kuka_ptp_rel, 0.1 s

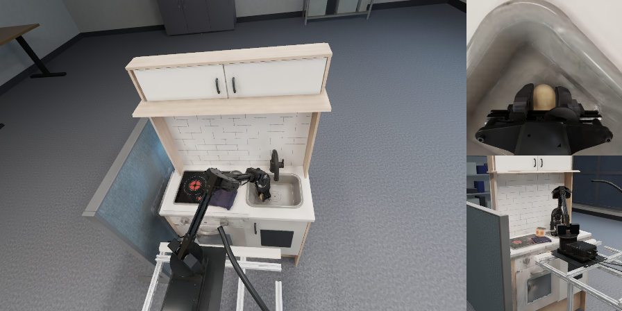R joints -32 49 -8 4 47 12, 341 -218 -39, 1 -2 -100, 73 68 -1, 29. Camera -194 -258 829, 66 18 -73, 13 -98 -12

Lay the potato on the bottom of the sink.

GRIP(14.5)
